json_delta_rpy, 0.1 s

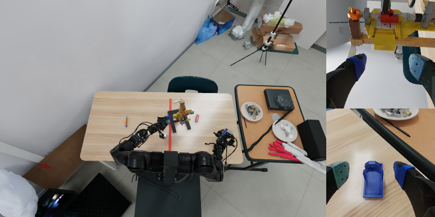R 300 -425 95, 77 -54 -34, -58 -82 0, 57. L 326 9 226, 57 -82 0, -3 -2 -100, 57. Camera -160 24 1328, 46 2 -89, 4 -100 0

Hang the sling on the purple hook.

{"right": {"position": {"x": 0.1, "y": -0.4, "z": 0.3}, "grip": 0.62}, "left": {"grip": 0.61}}
